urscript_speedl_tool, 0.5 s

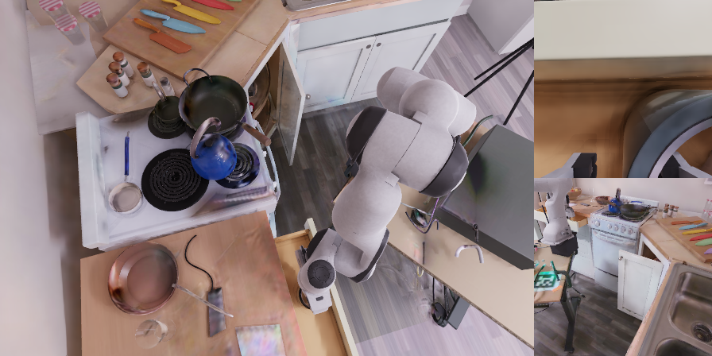R 135 1098 70, 0 100 0, 26 0 -96, 39. Camera 1027, 0 93 37, 100 0 0

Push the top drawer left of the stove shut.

speedl(in_tool([0.027, 0.000, -0.141, -0.02, -0.02, 0.00]), a=5)
rq_move(127)
